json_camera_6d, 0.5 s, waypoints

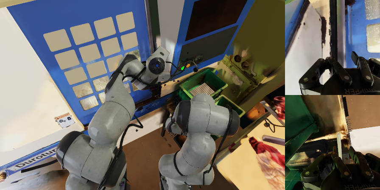R 320 191 1208, 12 28 95, -95 30 3, 40. L 66 -206 955, 3 -26 97, -99 14 7, 52. Camera 1164, -3 -55 -83
{"right": {"position": [0.320, 0.191, 1.208], "rotation": [0.276, 0.913, -0.299, -0.954, 0.299, 0.034], "gripper": 0.040}, "left": {"position": [0.066, -0.206, 0.955], "rotation": [0.150, 0.956, 0.251, -0.988, 0.137, 0.067], "gripper": 0.052}}

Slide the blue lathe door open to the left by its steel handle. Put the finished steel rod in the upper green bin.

{"right": {"position": [0.325, 0.205, 1.233], "rotation": [0.284, 0.910, -0.302, -0.952, 0.305, 0.027], "gripper": 0.040}, "left": {"position": [0.068, -0.209, 0.958], "rotation": [0.153, 0.957, 0.245, -0.987, 0.138, 0.078], "gripper": 0.052}}
